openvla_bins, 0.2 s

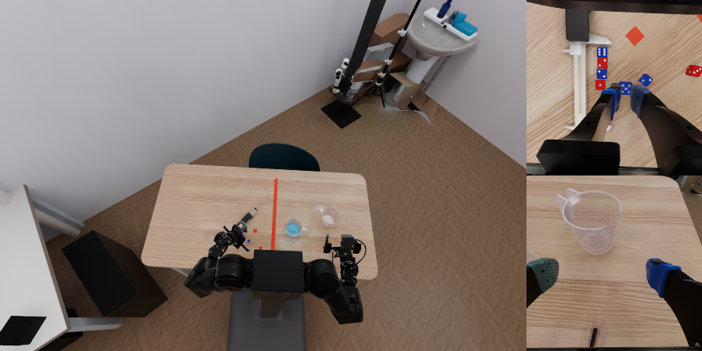R 358 291 1260, 2 -54 84, 100 1 -1, 95. L -105 304 1309, 33 12 94, 72 61 -33, 13. Camera 1347, 0 -47 -88

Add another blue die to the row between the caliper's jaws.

128 128 128 128 128 128 254 109 131 127 128 125 126 21
